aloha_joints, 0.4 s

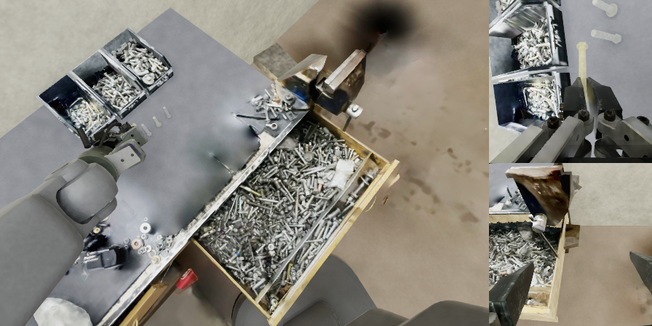R joints -125 40 110 93 41 -23 -74, 303 -570 227, 72 40 -57, 49 -87 -1, 88. L joints 124 55 -60 -93 -56 14 -4, 673 222 103, 69 -16 -70, -72 -12 -68, 7. Camera 271 92 713, 29 -16 -94, -48 -88 0
[2.156, 0.951, -1.056, -1.625, -0.970, 0.250, -0.064, 0.07, -2.186, 0.705, 1.925, 1.630, 0.718, -0.393, -1.292, 1.00]

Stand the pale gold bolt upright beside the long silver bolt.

[2.120, 1.085, -0.966, -1.545, -0.779, 0.222, 0.027, 0.02, -2.186, 0.705, 1.925, 1.630, 0.718, -0.393, -1.292, 1.00]
